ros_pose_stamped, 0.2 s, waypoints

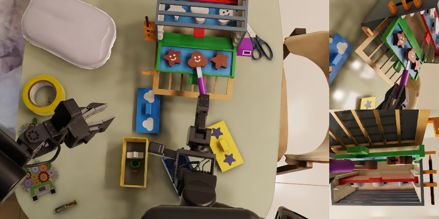R 420 -43 164, 100 -9 3, -3 -4 100, 18. L 361 208 203, 49 -66 -57, -81 -59 0, 29. Camera 163 45 1168, 22 1 -97, 5 -100 0
right_pose: {position: {x: 0.4196, y: -0.0430, z: 0.1644}, orientation: {x: 0.524, y: 0.460, z: 0.494, w: 0.520}}
right_gripper: {position: 0.0181}
left_pose: {position: {x: 0.3607, y: 0.2085, z: 0.2030}, orientation: {x: 0.790, y: -0.401, z: 0.414, w: 0.208}}
left_gripper: {position: 0.0294}

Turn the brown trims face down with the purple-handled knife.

right_pose: {position: {x: 0.4182, y: -0.0436, z: 0.1705}, orientation: {x: 0.569, y: 0.432, z: 0.522, w: 0.467}}
right_gripper: {position: 0.0000}
left_pose: {position: {x: 0.3607, y: 0.2085, z: 0.2028}, orientation: {x: 0.791, y: -0.401, z: 0.413, w: 0.208}}
left_gripper: {position: 0.0296}
